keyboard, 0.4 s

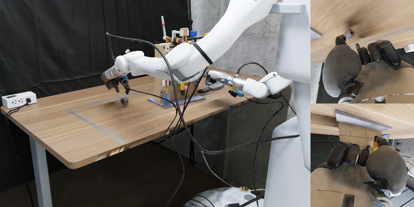R 201 410 1439, -68 70 22, 30 53 -79, 29, tips -81 -144 223, -77 -180 224, -38 -138 130, -17 -140 127, 0 -149 119. L -160 429 1442, 15 97 22, -83 0 56, 44, tips -60 143 220, -59 199 221, -22 149 125, -2 151 121, 15 158 110. Camera 496, 0 32 95, 100 0 0

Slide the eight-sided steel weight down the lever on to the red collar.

R> a4 f10 w5 k16 e1 j6 z2 L> z3
